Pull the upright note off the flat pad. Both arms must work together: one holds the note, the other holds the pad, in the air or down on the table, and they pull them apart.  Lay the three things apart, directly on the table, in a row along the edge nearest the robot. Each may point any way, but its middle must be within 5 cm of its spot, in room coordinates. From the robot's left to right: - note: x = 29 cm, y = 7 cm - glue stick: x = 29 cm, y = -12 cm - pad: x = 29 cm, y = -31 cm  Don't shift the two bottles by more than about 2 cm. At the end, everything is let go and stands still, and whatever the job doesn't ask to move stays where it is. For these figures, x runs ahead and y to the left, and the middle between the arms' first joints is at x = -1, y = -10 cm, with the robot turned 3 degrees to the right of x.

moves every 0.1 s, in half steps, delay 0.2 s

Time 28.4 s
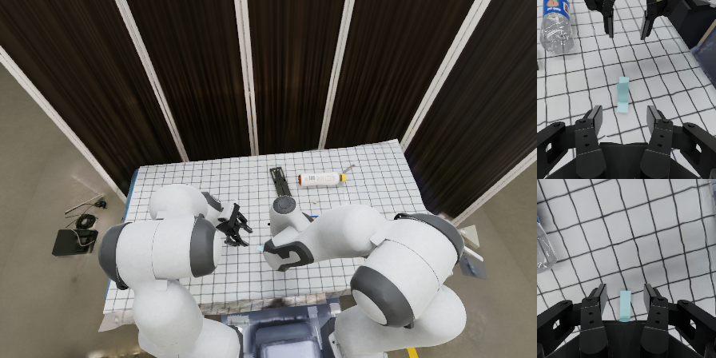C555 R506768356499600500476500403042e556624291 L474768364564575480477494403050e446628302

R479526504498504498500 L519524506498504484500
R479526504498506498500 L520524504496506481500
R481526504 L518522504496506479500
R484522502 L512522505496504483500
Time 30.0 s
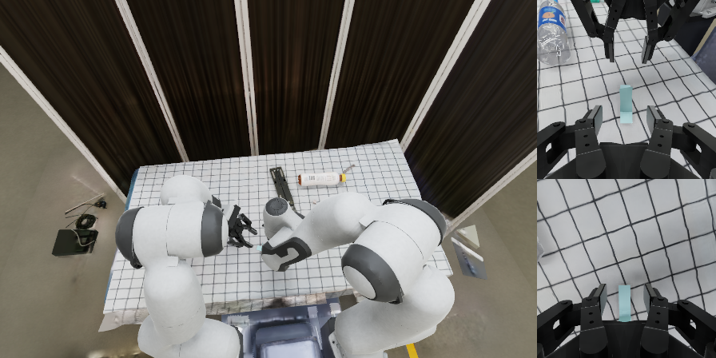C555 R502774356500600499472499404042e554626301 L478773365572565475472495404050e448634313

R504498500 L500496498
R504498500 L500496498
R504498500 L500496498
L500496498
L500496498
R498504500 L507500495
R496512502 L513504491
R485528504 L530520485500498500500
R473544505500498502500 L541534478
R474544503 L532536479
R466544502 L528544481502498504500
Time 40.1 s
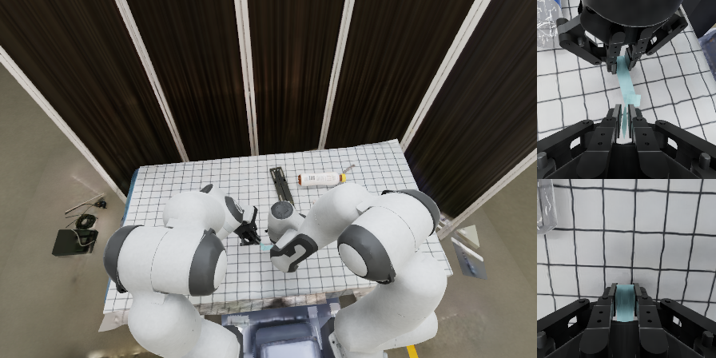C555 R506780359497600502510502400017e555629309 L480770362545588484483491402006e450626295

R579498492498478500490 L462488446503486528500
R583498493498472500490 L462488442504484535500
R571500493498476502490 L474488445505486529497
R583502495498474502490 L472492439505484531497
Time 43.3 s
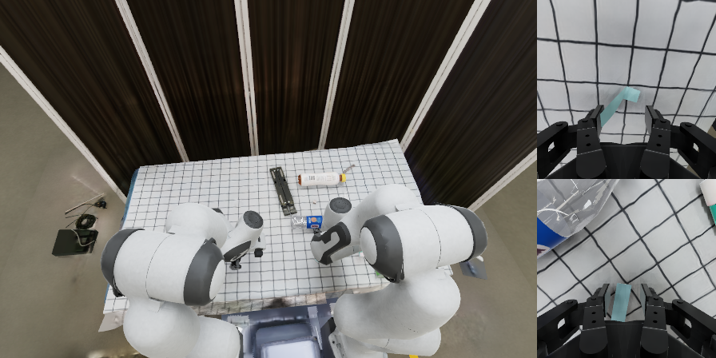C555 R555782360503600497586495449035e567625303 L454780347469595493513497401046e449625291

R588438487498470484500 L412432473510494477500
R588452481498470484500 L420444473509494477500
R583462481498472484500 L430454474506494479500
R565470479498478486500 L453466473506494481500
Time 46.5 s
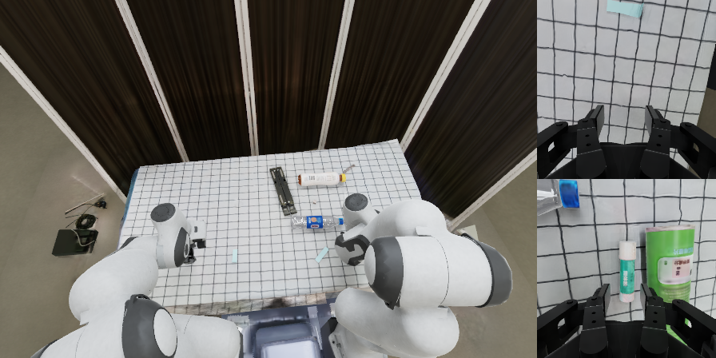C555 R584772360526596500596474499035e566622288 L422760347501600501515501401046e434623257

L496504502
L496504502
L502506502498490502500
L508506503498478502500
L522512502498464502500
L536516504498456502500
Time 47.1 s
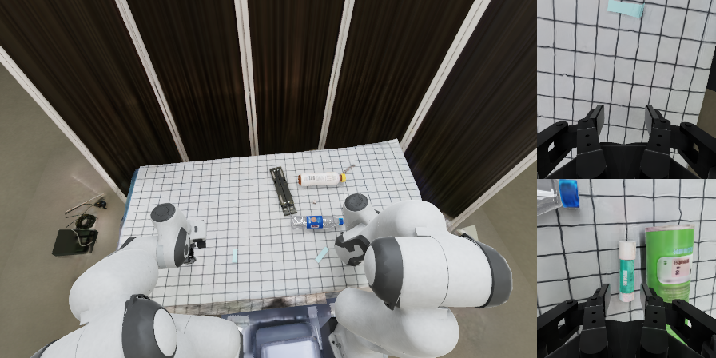C555 R584772360526596500596474499035e566622288 L422760347501600501518500402046e434623257

L548520501500452502500
L554524502500450502500
L556526502502450502500
L558528504502450500500
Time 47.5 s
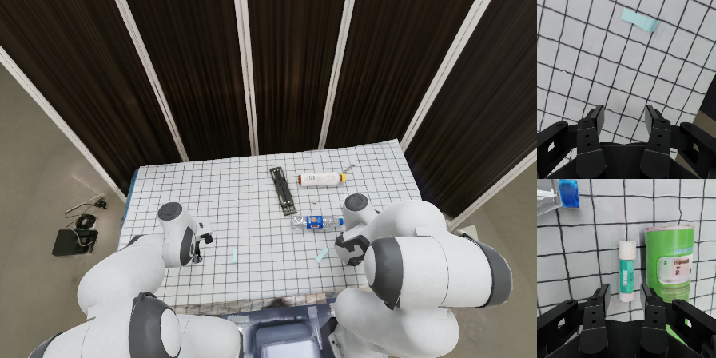C555 R584772360526596500596474499035e566622288 L427761347501600499540499408046e436623259

L558528506502450500500
L560530506502450500500
L562530507502450500500
L562530507502448500500
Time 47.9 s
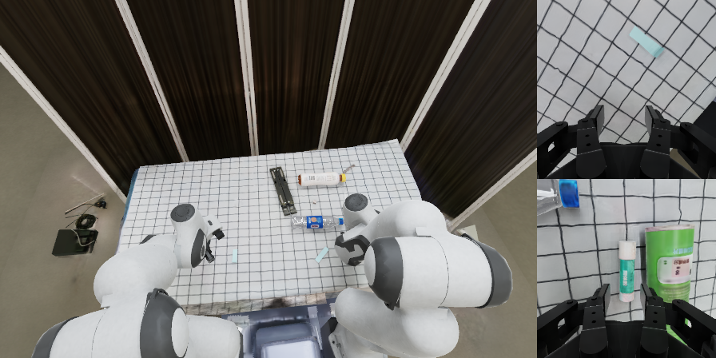C555 R584772360526596500596474499035e566622288 L435764347500600499563499422046e438622262

L562532507502448500500
L562532507502450502500
L560534504502450502500
L558534504502452500500
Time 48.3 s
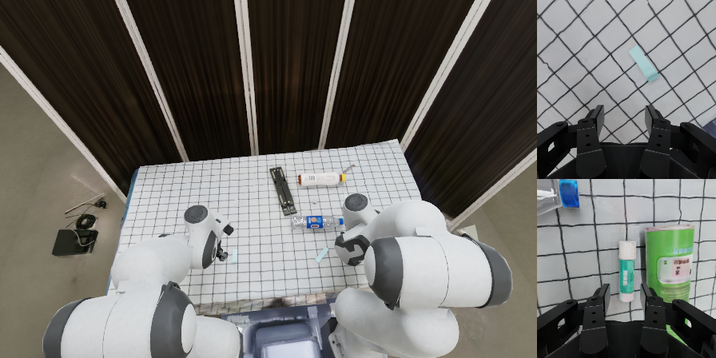C555 R584772360526596500596474499035e566622288 L444767347500600499582499442046e441622267

L544528507502464500500
L536526506502468500500
L531524509502470500500
L531522511502472498500
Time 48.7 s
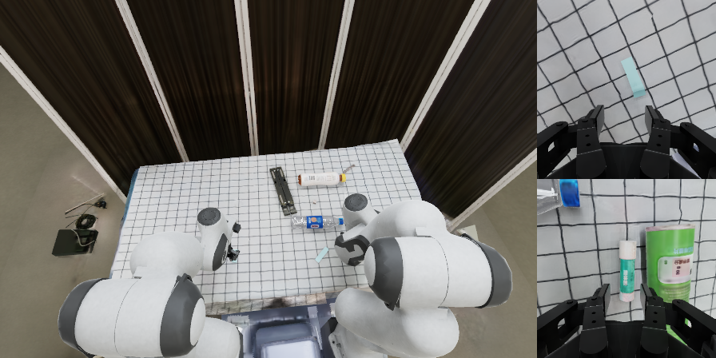C555 R584772360527596500596473499035e566622288 L451771347500600499593500463046e444622272

L527520511502478498500
L525520513502478500500
L523520512504474500500
L523520514504472500500
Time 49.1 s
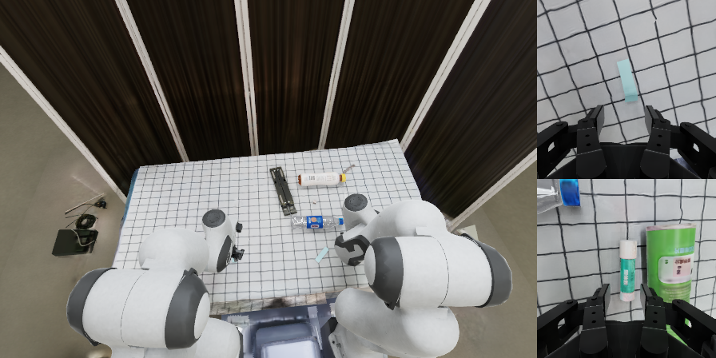C555 R584772360526596500596474499035e566622288 L455773346500600499597500476046e445622275

L519518514502476500500
L513518513502474500500
L508516515502470498500
L506514515502478498500
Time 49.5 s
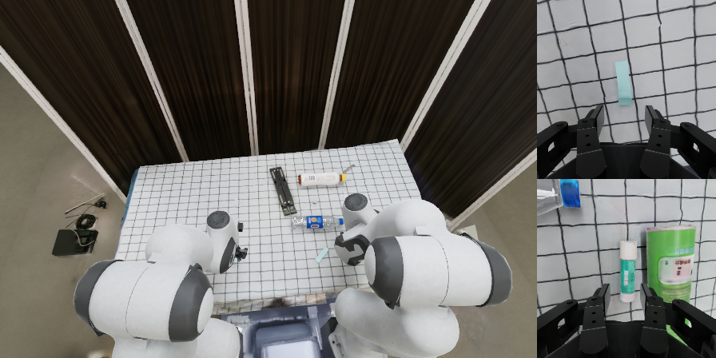C555 R584772360526596500596474499035e566622289 L457775346499600499599500489046e446622278

L503512512502486500500
L503508512504494500500
L502506514
L501506514
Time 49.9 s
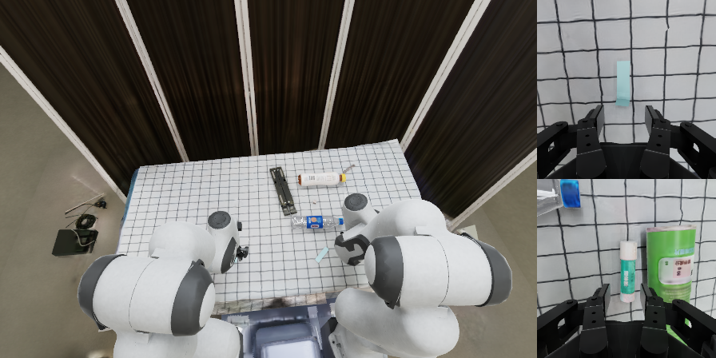C555 R584772360526596500596474499035e566622289 L458776346500600498600500500046e447622280

L501506512
L499506510
L499504508
L497502506
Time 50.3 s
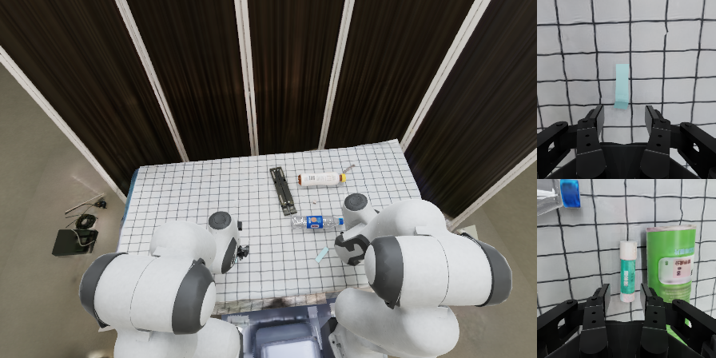C555 R584772360526596500596474499035e566622289 L458776347500600500600500501046e447622281

L498500504
hold
hold
hold
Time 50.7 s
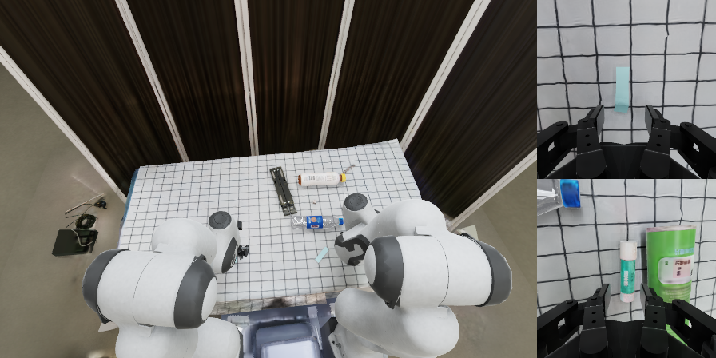C555 R584772360526596500596474499035e566622289 L458777348500600500600500502046e447623283

hold
L496504500
L494508499
L494524497
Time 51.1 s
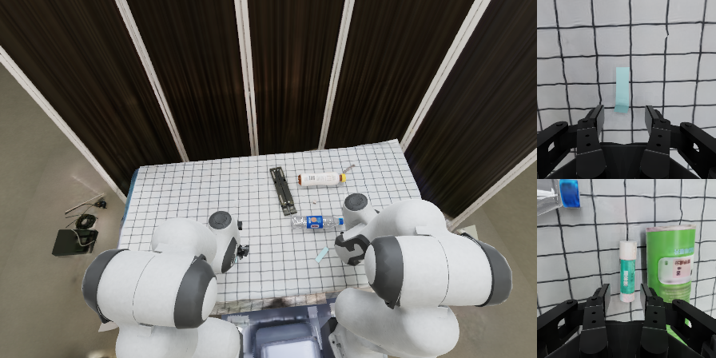C555 R584772360526596500596474499035e566622289 L458777348500600500600500501046e447623283

L494540495
L496548496
L497550494496502500500
L497540494
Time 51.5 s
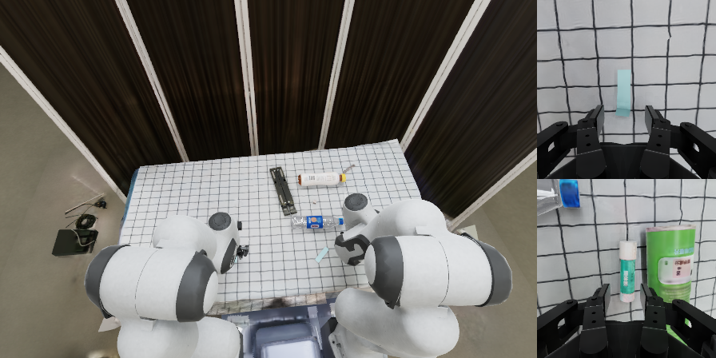C555 R584772360526596500596474499035e566622289 L458779349500600501600500501046e447623286

L498528500
L498514504500502500485
L497506506500500500485
L496500504500500500486
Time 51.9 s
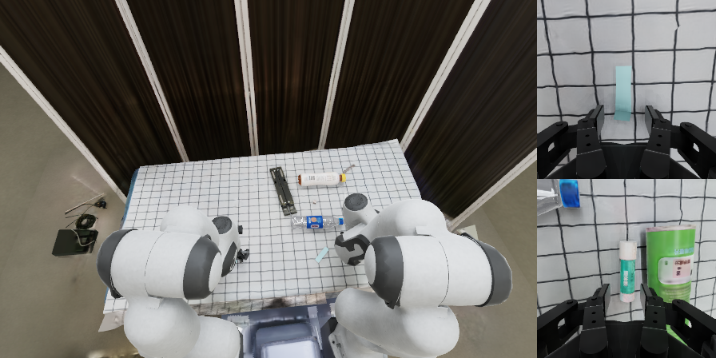C555 R584772360526596500596474499035e566622289 L458785347500600500600500500046e448625294

L496500504
L494500501
L494500501
L496500502
L496500502
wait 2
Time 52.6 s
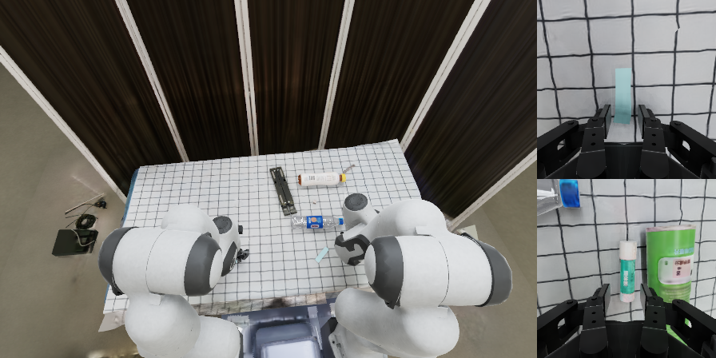C555 R584772360526596500596474499035e566622289 L458785348500600500600500500031e448626295

L500500500500502500469
L500500498500502500469
L500500498500502500470
L500500498500502500483
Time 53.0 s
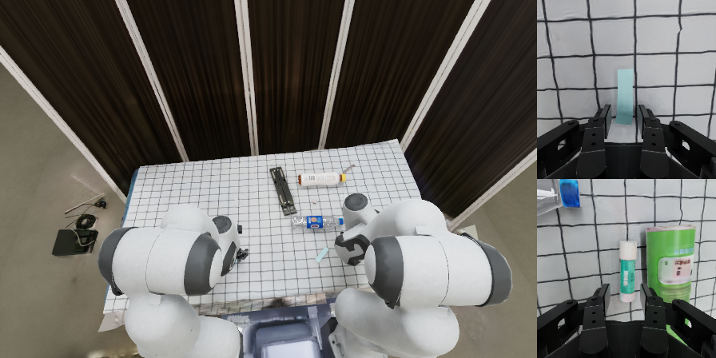C555 R584772360526596500596474499035e566622289 L457785348500600500600500500024e448626295

L500500498500502500482
L502500498500502500482
hold
hold
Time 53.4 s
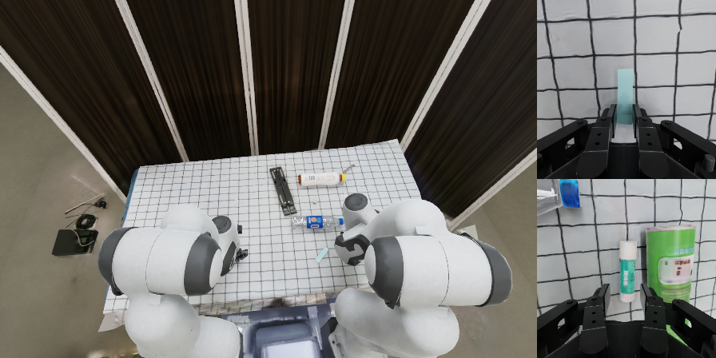C555 R584772360526596500596474499035e566622289 L457785348500600500600500500018e448626295

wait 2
L500494498
L500486496
L496474483
L491462471498498500490
L486466460
L485468454
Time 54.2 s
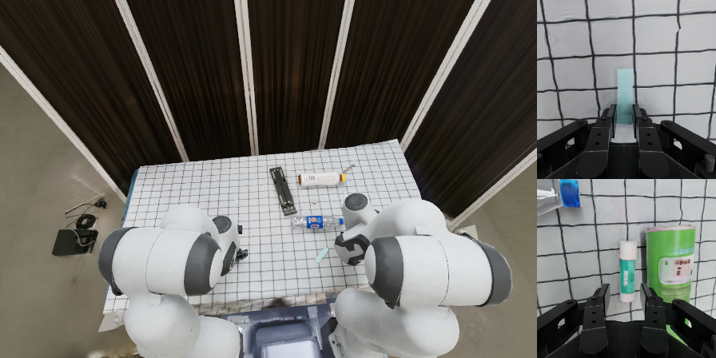C555 R584772360526597500596474499035e566622289 L457785348500600500600500499018e448626295

L485474454
L486480460
L489486469
L490492479500498498490
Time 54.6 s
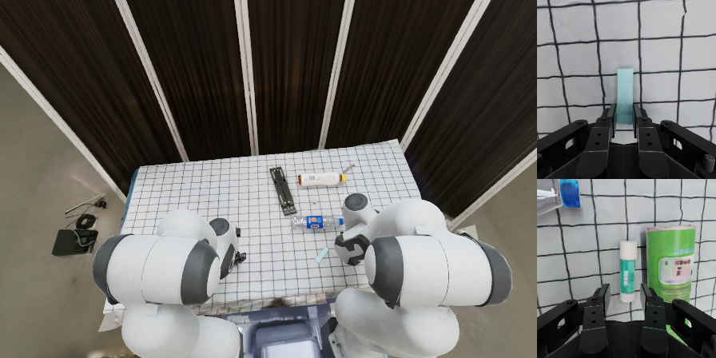C555 R584772360526597500596474499035e566622289 L455784343500600498600500498018e447624291

L492496483
L494498485
L497500488
L499502490
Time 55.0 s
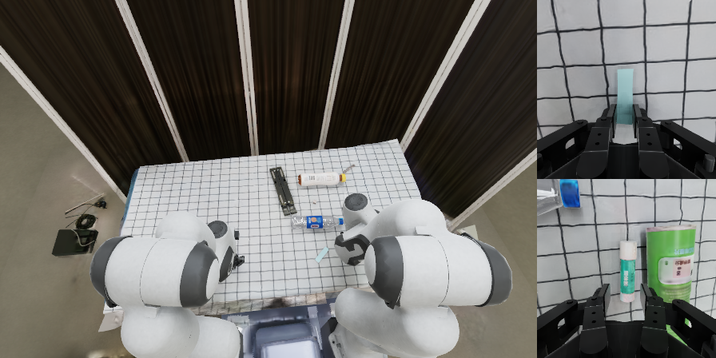C555 R584772360526597500596474499035e566622289 L454784341500600497600500498018e447624290

L501502492
L499502494
L499500494
L498500496
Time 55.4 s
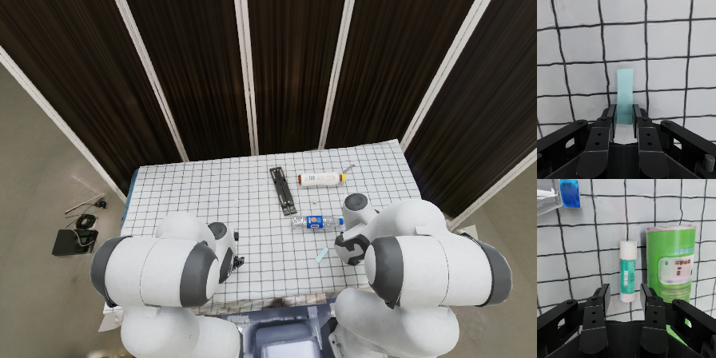C555 R584772360526597500596474499035e566622289 L454785340500600497600500498018e447624290

L499500494
L499500494
L501500494
hold
hold
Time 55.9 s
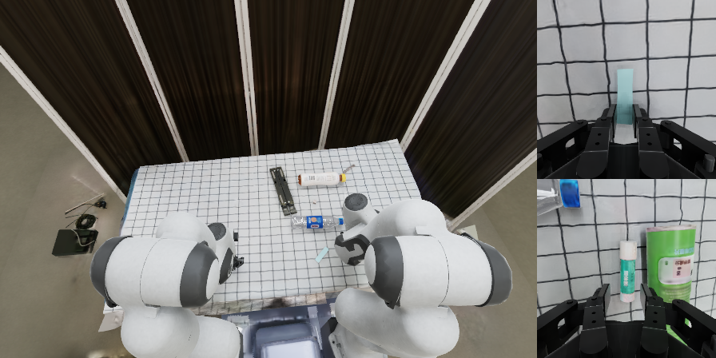C555 R584772360526597500596474499035e566622289 L454785340500600497600500499018e447624290

hold
hold
hold
L500498502500500500528
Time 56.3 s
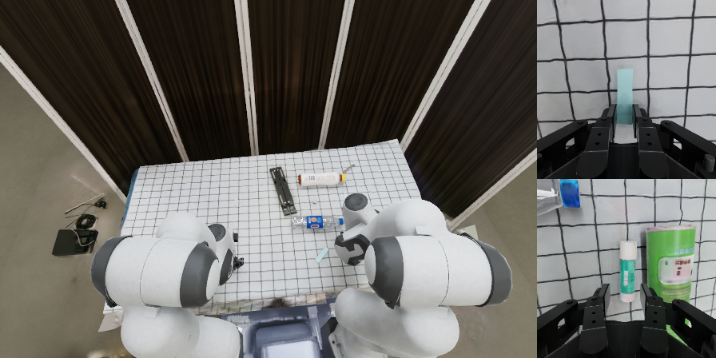C555 R584772360526597500597474499035e566622289 L454785339500600498600500499018e447624290

L500498502500500500528
L500498502500500500528
L500498502500500500520
L500498502500500500507
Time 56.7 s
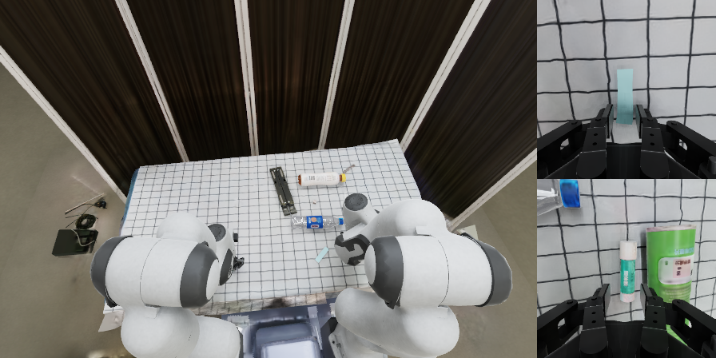C555 R584772360526597500597474499035e566622289 L454785339500600498600500499033e447624290

L500498502
L500498502
L500498502
L500498502
L500498502
L500498502
L500498502
R500504496 L498484502
R501510492 L496472504
R505524490 L479448508
R509538491 L463426512
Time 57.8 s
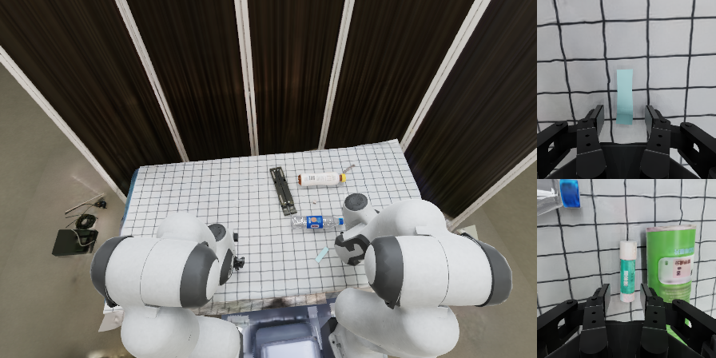C555 R584772360526597500597474499035e566622289 L454785339500600498600500499046e447624289

R511544491 L454422513
R511550493 L438420516504498500500
R510552499 L424426514
R510550505 L416432513504500502500
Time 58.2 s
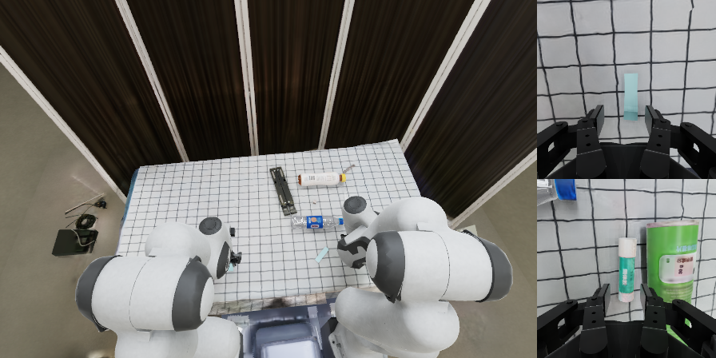C555 R585775359528596499596472500035e568623292 L451777342501600497600499499046e446622279

R511548509 L408440514
R509546511 L408446516
R507538511 L428462510
R505530513502502504500 L443474506
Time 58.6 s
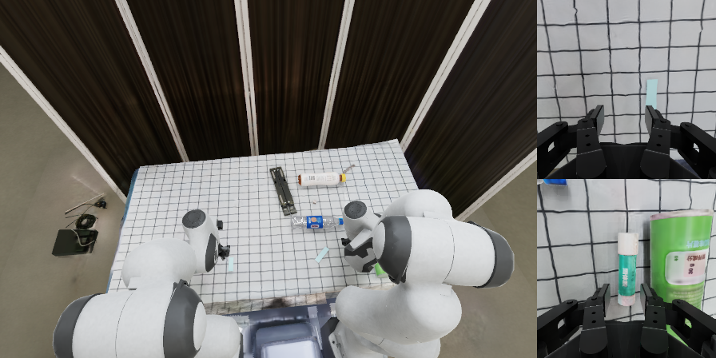C555 R587780357528596499596472500035e573624298 L441768345502600500600498500046e444622267

R503524512 L455482503500502504500
R503518510504502502493 L466488498
R503514510504502502493 L472492495
R503510508504502502494 L479494492
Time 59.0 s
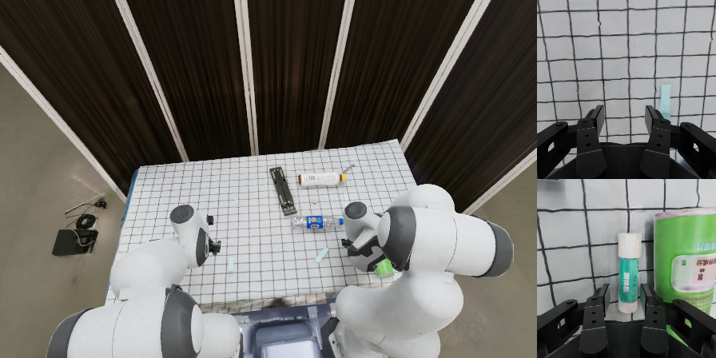C555 R587784358527596498596473500035e576626303 L434764348502600501600498500046e444622264

R501510508 L481494492
R501508508 L481494492
R501508506 L481494492
R501508506 L483494492
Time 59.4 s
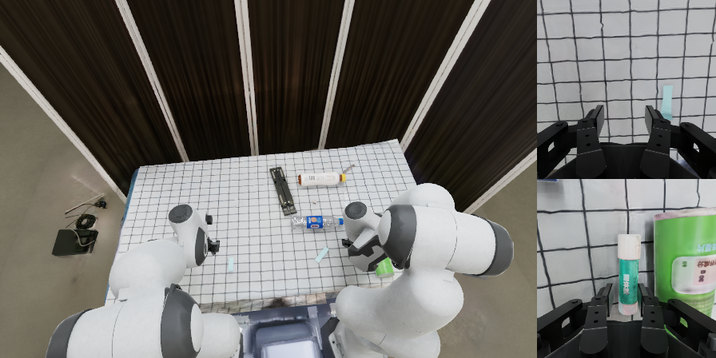C555 R587784358527596498596473499028e577626304 L433764348502600501600498500046e443622263

R500508504 L488494495
R498506504 L496496498
R498502502
R498500502500498500472
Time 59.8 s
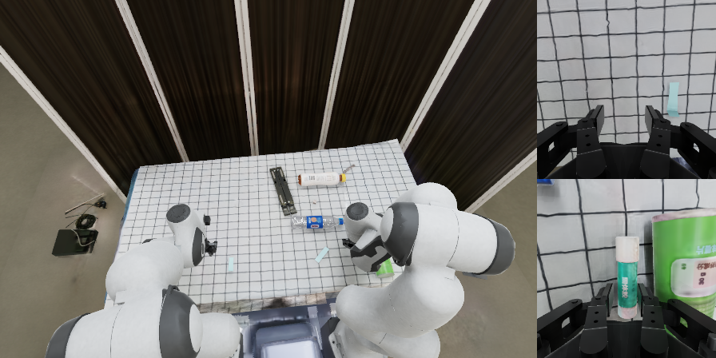C555 R588785358526597499597474498028e578627305 L431763347500600500600500499046e443622262

R498496502500498498472 L502502498
R498496500500498498473 L502504498
R500496498500500498480 L502504498
R502496498500500498480 L502504498
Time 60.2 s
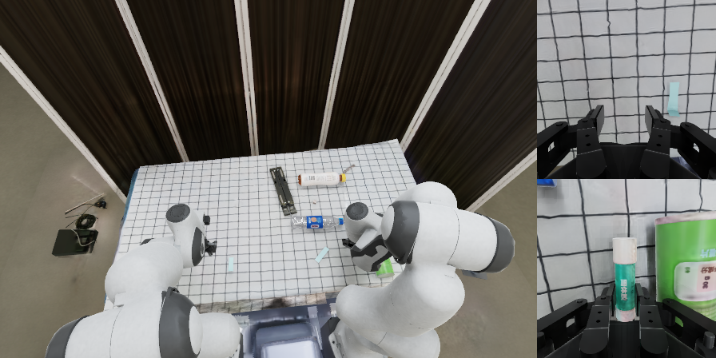C555 R587785359525597499597475498020e579627306 L431763347500600500600500499046e443622262

R504496496500500498480 L502504498
R504496496 L502504498
R504496496 L502504498
R504496496 L502502498
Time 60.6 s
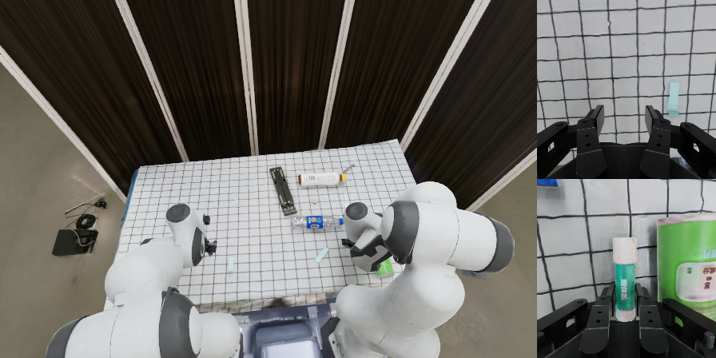C555 R587785359526597499597474499020e579627306 L431763347500600500600500500046e443622262

R504498496
R500484498
R494472497
R488462497
R485456494
R485456490
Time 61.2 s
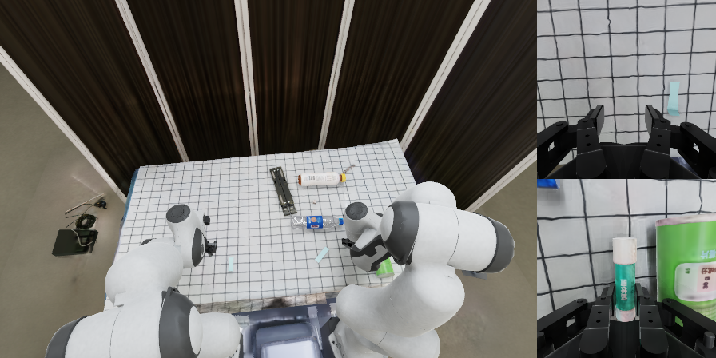C555 R587785360526597499597474498020e578627305 L431763347500600500600500500046e443622262

R487460487
R487466487
R487472487
R485474488
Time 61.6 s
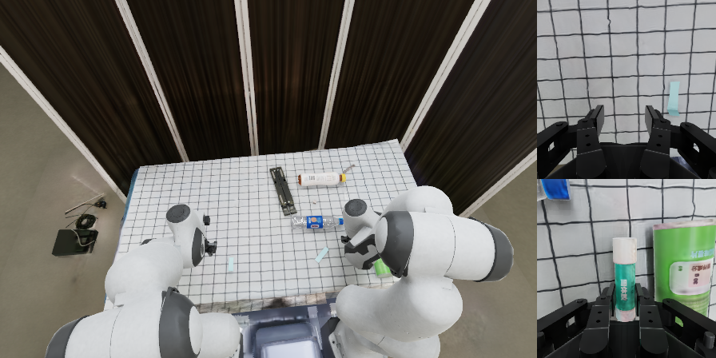C555 R586780360526597500597474498020e574625300 L431763347500600500600500500046e443622262

R483476488
R483478490
R487482491
R489486491
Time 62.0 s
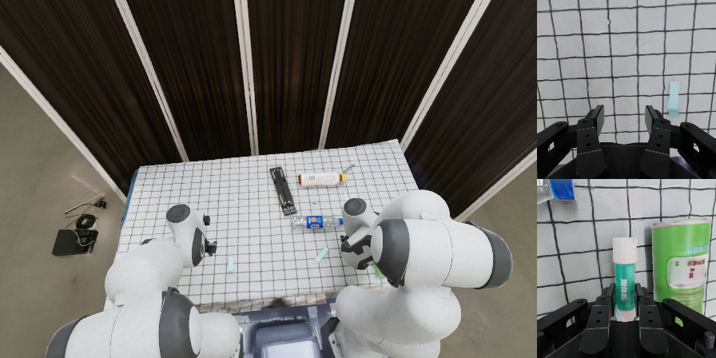C555 R585778359526596500596474498020e571624296 L431763347500600500600500500046e443622262

R491488491
R491490491
R491490491
R493492493
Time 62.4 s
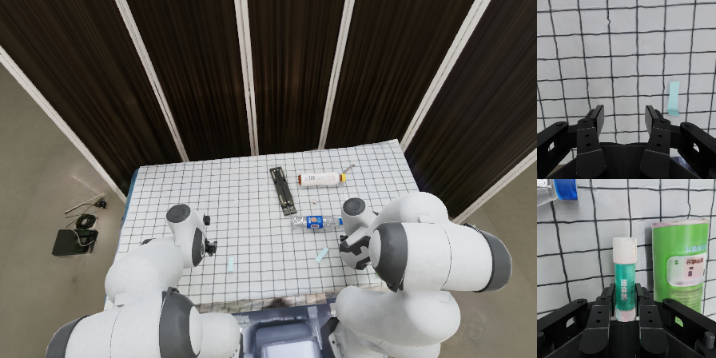C555 R584777359527596500596473498020e570623295 L431763347500600500600500499046e443622262

R496492496
R500496496
hold
hold
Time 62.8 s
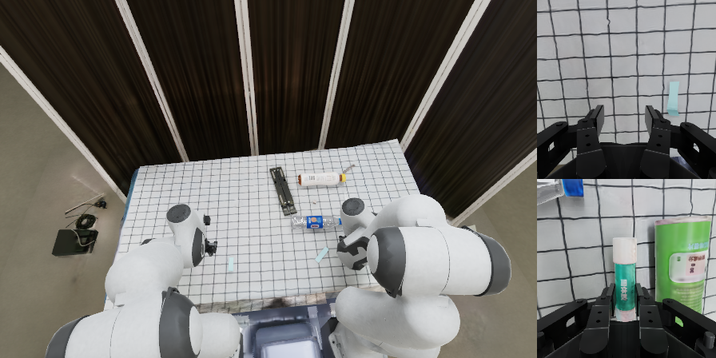C555 R583776358527596500596473499020e568623293 L431763347500600500600500499046e443622262

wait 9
R498502502
R484502500500500504490
R470500499499500508490
R440498494501500510490
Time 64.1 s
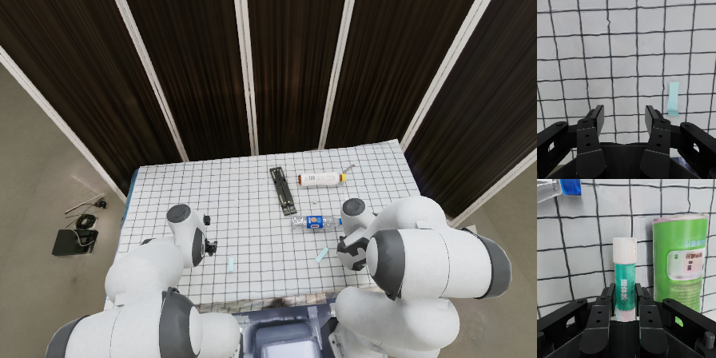C555 R583775358527596499596473498020e568623292 L431763347500600500600500499046e443622262

R417496489501498510490
R415494487503498506490
R409490484504498504490
R409488482504498502490
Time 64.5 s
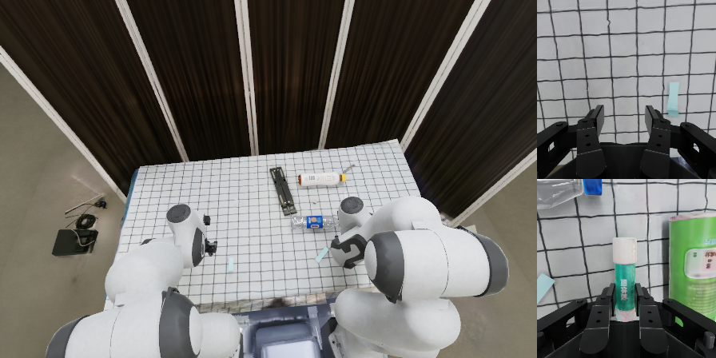C555 R576776357521598498598479498020e567623292 L431763347500600500600500499046e443622262

R409486482506498503490
R408486480506500503490
R408486478504500502490
R408486478504502502490
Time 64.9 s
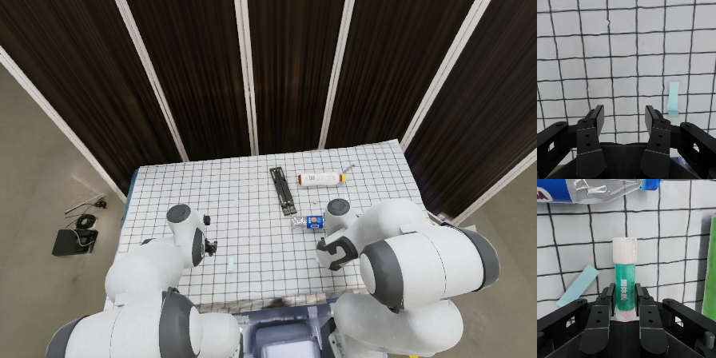C555 R562776356517599498599483499020e564623291 L431763347500600500600500499046e443622262

R408488478
R408490480504504500490
R407490484504504502490
R403492488504504502490
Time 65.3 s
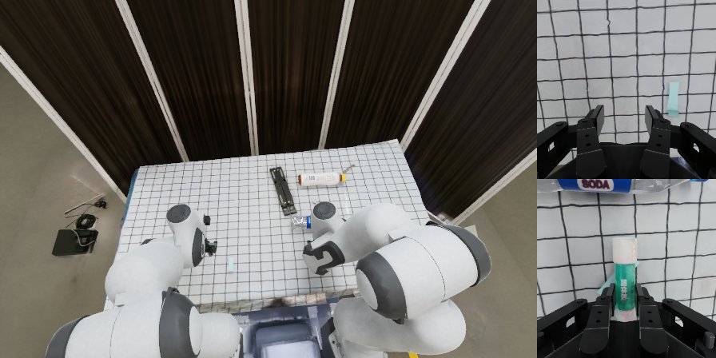C555 R548776353514599498599486500020e561623289 L431763347500600500600500499046e443622262

R401496489504504504490
R399500487
R395508485499504506490
R391514484497504508490
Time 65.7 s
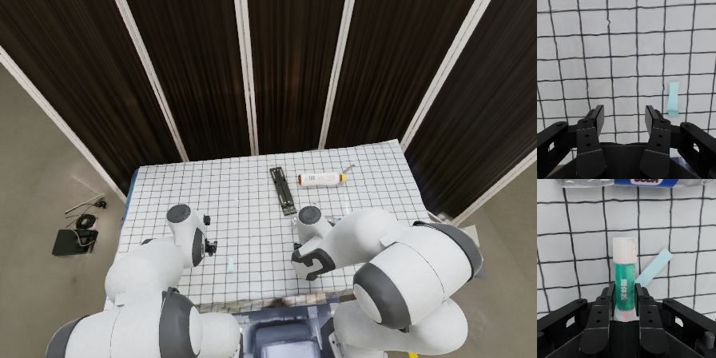C555 R535775351512599500599488500020e559623288 L431763347500600500600500499046e443622262

R389520484497504508490
R387526484497504510490
R387532486497502510490
R405530490499502508490
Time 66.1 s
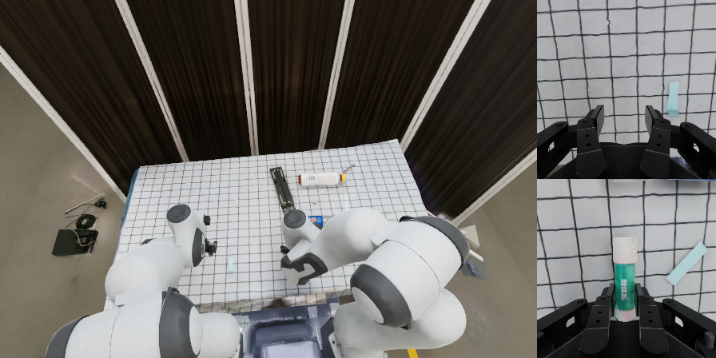C555 R521776348510600501600490499020e557624291 L431763347500600500600500499046e443622262

R416536491499502510490
R424542494499502510490
R442540496499500512490
R458538500499500512490
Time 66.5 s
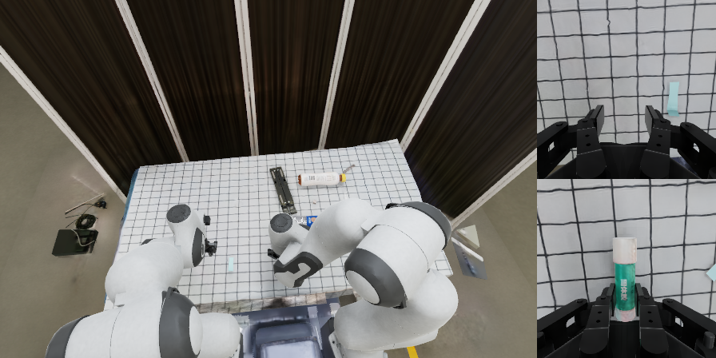C555 R509780346506600500600494499020e555626300 L431763347500600500600500499046e443622262

R472528501499500510490
R481518504
R484510502
R483504504
